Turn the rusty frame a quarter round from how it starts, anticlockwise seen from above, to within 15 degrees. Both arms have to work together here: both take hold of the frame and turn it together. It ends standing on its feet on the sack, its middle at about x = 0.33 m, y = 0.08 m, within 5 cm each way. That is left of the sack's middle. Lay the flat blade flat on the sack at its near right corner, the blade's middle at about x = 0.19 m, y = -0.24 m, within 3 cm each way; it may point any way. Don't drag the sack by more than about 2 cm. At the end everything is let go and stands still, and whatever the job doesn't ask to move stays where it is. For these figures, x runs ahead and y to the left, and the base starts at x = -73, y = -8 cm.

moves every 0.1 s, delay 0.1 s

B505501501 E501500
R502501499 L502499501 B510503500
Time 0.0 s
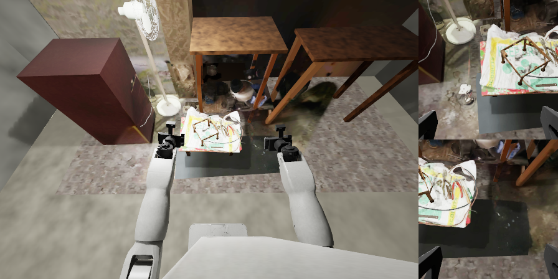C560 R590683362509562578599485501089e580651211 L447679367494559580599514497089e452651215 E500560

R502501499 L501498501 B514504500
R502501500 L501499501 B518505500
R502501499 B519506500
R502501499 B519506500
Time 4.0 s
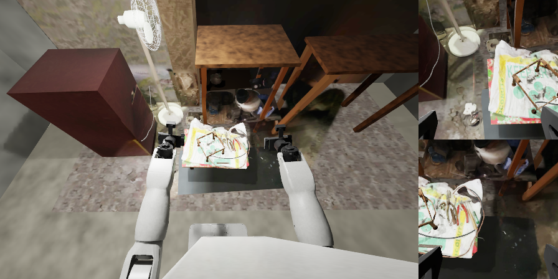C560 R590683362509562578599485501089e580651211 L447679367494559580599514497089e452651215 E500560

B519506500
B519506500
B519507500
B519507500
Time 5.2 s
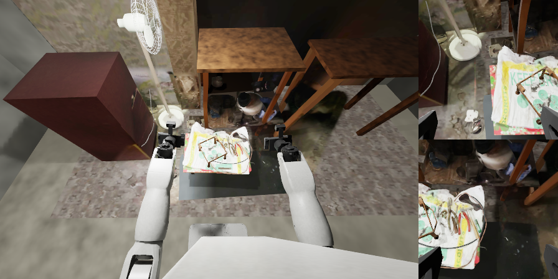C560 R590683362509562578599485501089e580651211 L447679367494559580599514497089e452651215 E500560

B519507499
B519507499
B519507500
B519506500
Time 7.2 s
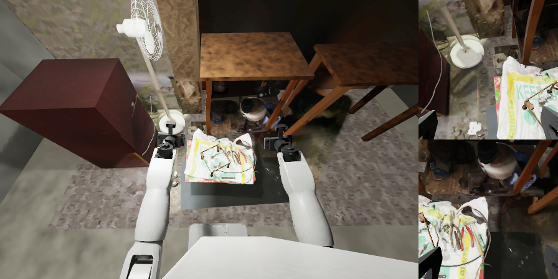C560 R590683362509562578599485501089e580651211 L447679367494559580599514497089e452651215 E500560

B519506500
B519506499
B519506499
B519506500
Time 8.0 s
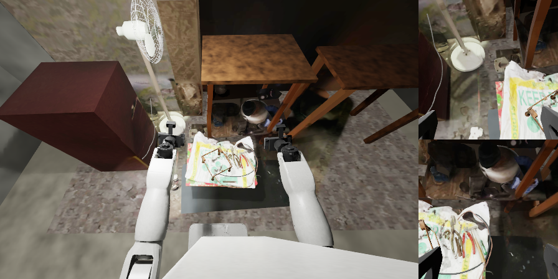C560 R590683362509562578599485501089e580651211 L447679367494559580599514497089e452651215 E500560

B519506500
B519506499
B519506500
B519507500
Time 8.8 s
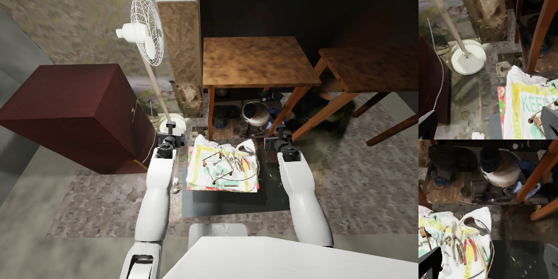C560 R590683362509562578599485501089e580651211 L447679367494559580599514497089e452651215 E500560

B519506499
B519506499
B519507500
B519507500
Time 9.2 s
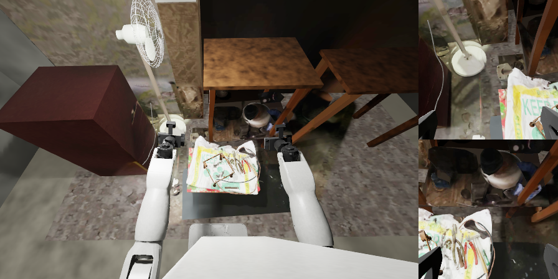C560 R590683362509562578599485501089e580651211 L447679367494559580599514497089e452651215 E500560

B519507500
B519506500
B519506500
B519506499
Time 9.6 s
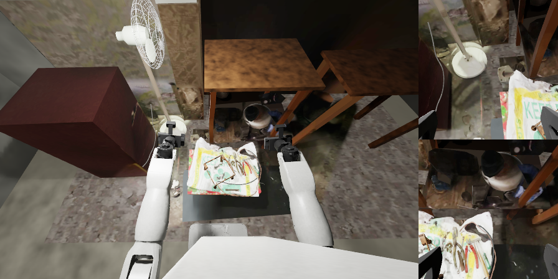C560 R590683362509562578599485501089e580651211 L447679367494559580599514497089e452651215 E500560

B519506499
B519507500
B519507500
B519507500
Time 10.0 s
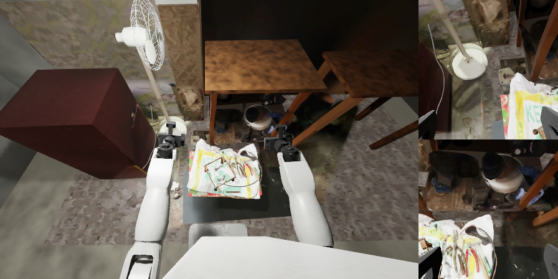C560 R590683362509562578599485501089e580651211 L447679367494559580599514497089e452651215 E500560

B519506500
B519506499
B519506500
B519506500
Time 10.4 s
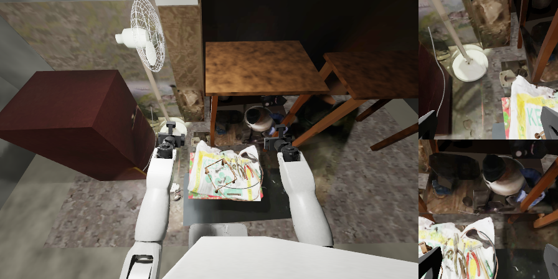C560 R590683362509562578599485501089e580651211 L447679367494559580599514497089e452651215 E500560

B519506500
B519506500
B519507499
B519507499
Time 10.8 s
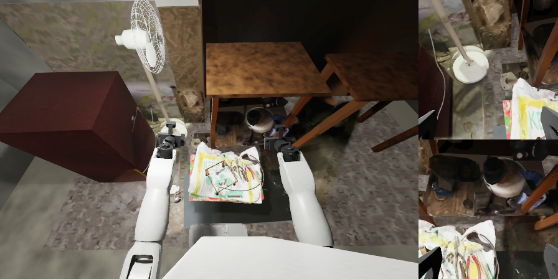C560 R590683362509562578599485501089e580651211 L447679367494559580599514497089e452651215 E500560

B519507500
B519506500
B519506500
B519506500
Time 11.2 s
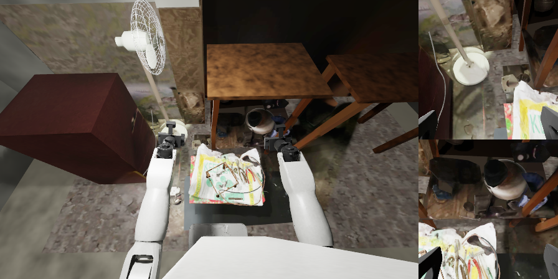C560 R590683362509562578599485501089e580651211 L447679367494559580599514497089e452651215 E500560

B519506500
B519507499
B519507499
B519507500
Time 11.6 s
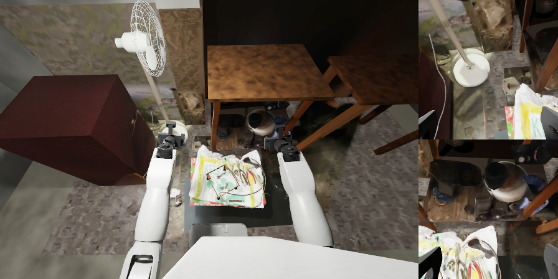C560 R590683362509562578599485501089e580651211 L447679367494559580599514497089e452651215 E500560

B519506500
B519506500
B518506500
B518506500
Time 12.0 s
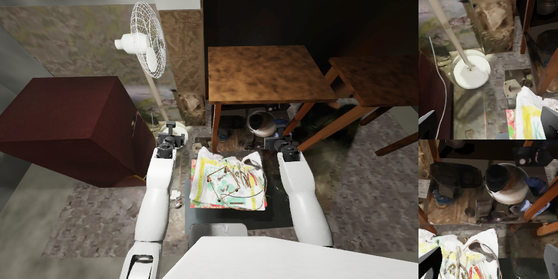C560 R590683362509562578599485501089e580651211 L447679367494559580599514497089e452651215 E500560

B518507500
B519507499
B519507500
B519506500
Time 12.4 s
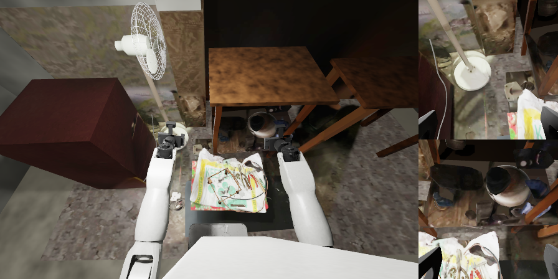C560 R590683362509562578599485501089e580651211 L447679367494559580599514497089e452651215 E500560

B519506500
B514505500
B509504500
B505502500
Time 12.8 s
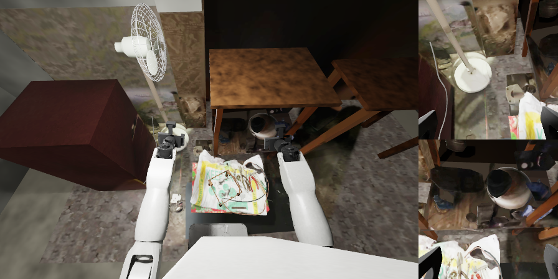C560 R590683362509562578599485501089e580651210 L447679367494559580599514497089e452651214 E500560

hold
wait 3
R500507500e500507500 L500507500e500507500
R500514500e500514500 L500514500e500514500
R500521500e500520500 L500520500e500520500
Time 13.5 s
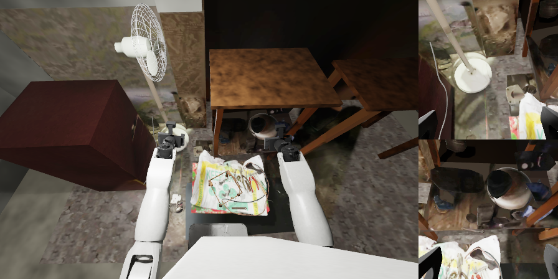C560 R590683362509562578599485501089e580651211 L447679367494559580599514497089e452652215 E500560

R500523500e500523500 L500523500e500523500
R500524500e500524500 L500523500e500524500
R500524500e500524500 L501523500e500524500
R500523500e500524500 L501523500e500524500
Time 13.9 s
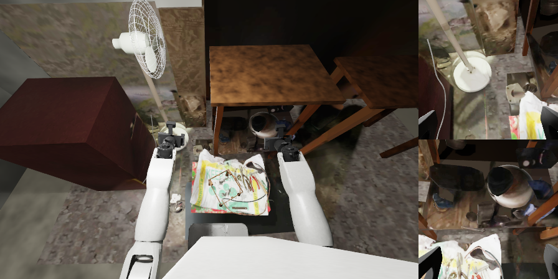C560 R590683362509562578599485501089e580651211 L447679367494559580599514497089e452651215 E500560

R500523500e500523500 L500523500e500523500
R500524500e500523500 L499523500e500523500
R500524500e500523500 L500523500e500523500
R500523500e500524500 L500523500e500524500
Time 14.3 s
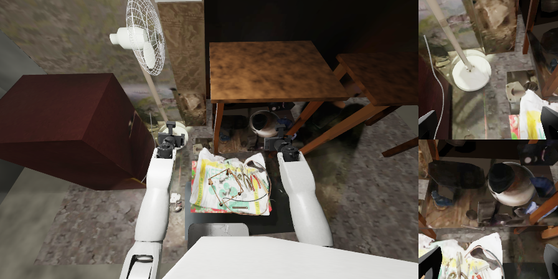C560 R590683362509562578599485501089e580651211 L447679367494559580599514497089e452651215 E500560

R500523500e500524500 L500523500e500524500
R500523501e500524501 L500523500e500524500
R500524501e500523501 L500523500e500523500
R501523500e500523500 L500523500e500523500
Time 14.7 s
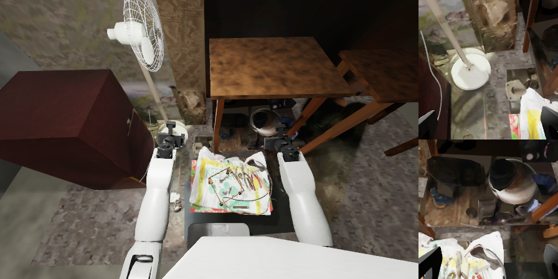C560 R590683362509562578599485501089e580651211 L447679367494559580599514497089e452651215 E500560

R500523500e500523500 L500523500e500523500
R500524500e500524500 L500523500e500524500
R500524500e500524500 L500523500e500524500
R500524500e500524500 L501523500e500524500
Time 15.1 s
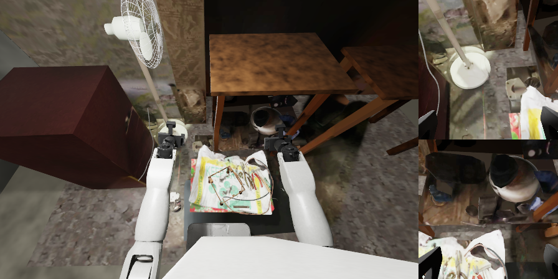C560 R590683362509562578599485501089e580651211 L447679367494559580599514497089e452651215 E500560

R500524500e500523500 L500523500e500524500
R500523500e500523500 L500523501e500523500
R500524500e500523500 L500523501e500523500
R500524500e500524500 L500523500e500524500
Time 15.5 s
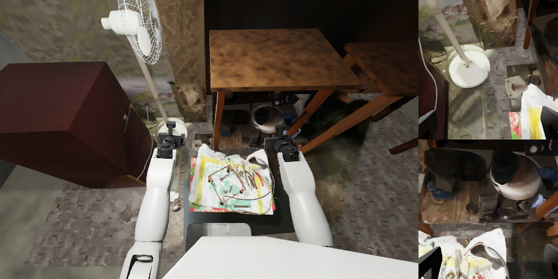C560 R590683362509562578599485501089e580651211 L447679367494559580599514497089e452651215 E500560

R500524500e500524500 L500524500e500524500
R500524500e500524500 L500524500e500524500
R500524500e500523500 L500523500e500523500
R500523500e500523500 L501523500e500523500
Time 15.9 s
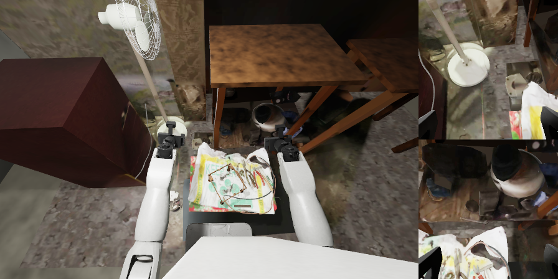C560 R590683362509562578599485501089e580651211 L447679367494559580599514497089e452651215 E500560

R500523500e500523500 L501524500e500524500
R500524500e500524500 L500523500e500524500
R500524500e500524500 L499523500e500524500
R500524500e500524500 L500523500e500524500
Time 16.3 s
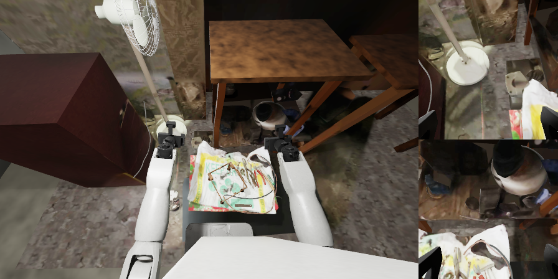C560 R590683362509562578599485501089e580651211 L447679367494559580599514497089e452651215 E500560

R500524500e500523500 L500524500e500523500
R500524500e500523500 L500524500e500523500
R501523500e500523500 L500523500e500523500
R500524500e500524500 L501523500e500524500
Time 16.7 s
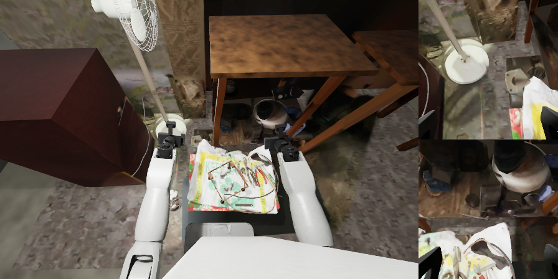C560 R590683362509562578599485501089e580651211 L447679367494559580599514497089e452651215 E500560

R500524499e500524500 L501524500e500524500
R500524500e500524500 L500524500e500524500
R500524500e500523500 L499523500e500523500
R500523500e500523500 L500523500e500523500
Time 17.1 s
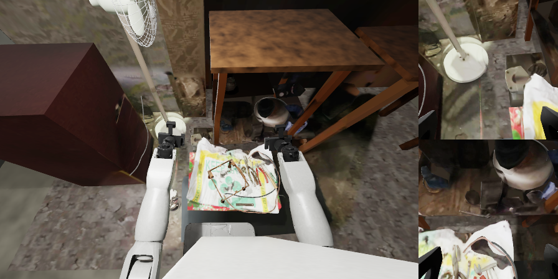C560 R590683362509562578599485501089e580651211 L447679367494559580599514497089e452651215 E500560

R500524500e500523500 L500523500e500523500
R500524500e500524500 L500523500e500524500
R501524500e500524500 L500523501e500524501
R500524500e500524500 L501524501e500524500
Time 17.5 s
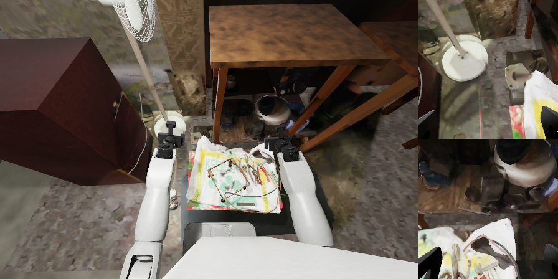C560 R590683362509562578599485501089e580651211 L447679367494559580599514497089e452651215 E500560

R500524500e500524500 L500524500e500524500
R501524500e500523500 L500523500e500523500
R500524500e500523500 L500523500e500523500
R500524499e500523500 L500523500e500523500
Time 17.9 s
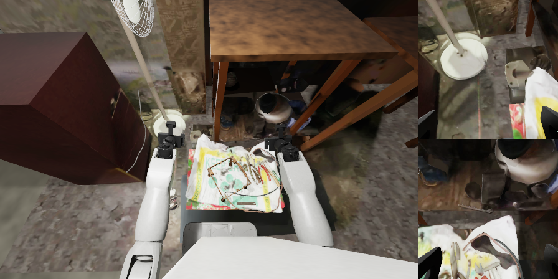C560 R590683362509562578599485501089e580651211 L447679367494559580599514497089e452651215 E500560

R500518499e500518499 L500517500e500518500
R500512500e500512500 L500511500e500512500
R500506500e501507500 L500507500e500507500
R501505500e501506500 L500505500e500507500
